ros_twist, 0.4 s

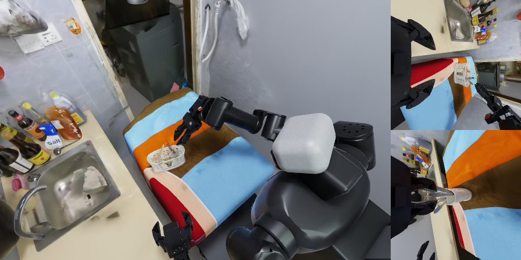R 524 118 195, 7 66 -75, -97 21 10, 28. L 263 338 179, 77 -21 -60, -27 -96 -1, 92. Camera 84 341 1032, 44 -34 -83, -61 -79 0

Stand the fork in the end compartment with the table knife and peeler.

right_twist: {linear: {x: -0.006, y: -0.069, z: 0.126}, angular: {x: 0.00, y: 0.00, z: 0.00}}
right_gripper: {position: 0.029}
left_twist: {linear: {x: 0.000, y: 0.000, z: 0.000}, angular: {x: 0.00, y: 0.00, z: 0.00}}
left_gripper: {position: 0.092}
